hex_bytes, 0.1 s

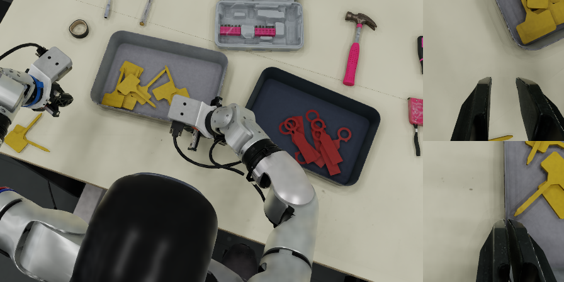R -54 888 321, -59 77 24, 26 -11 96, 3. L -294 842 366, 26 91 31, 77 0 -64, 23. Camera 925, 0 95 31, 100 0 0

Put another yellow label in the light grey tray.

800800800800800800FFF7797B17EB7FE7F07F1B92
